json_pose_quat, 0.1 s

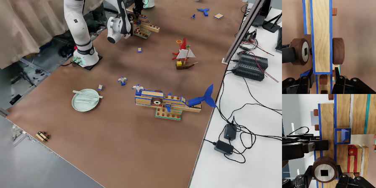R 111 -35 165, -9 100 0, 0 0 -100, 51. L 157 16 169, 0 -1 -100, 6 100 -1, 42. Camera 838 -1160 901, -28 50 -82, 88 48 -1
{"right": {"position": [0.111, -0.035, 0.165], "rotation": [0.706, -0.706, -0.032, 0.029], "gripper": 0.051}, "left": {"position": [0.157, 0.016, 0.169], "rotation": [0.002, -0.028, -1.000, 0.007], "gripper": 0.042}}

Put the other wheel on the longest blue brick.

{"right": {"position": [0.112, -0.027, 0.161], "rotation": [0.706, -0.707, -0.035, 0.031], "gripper": 0.011}}
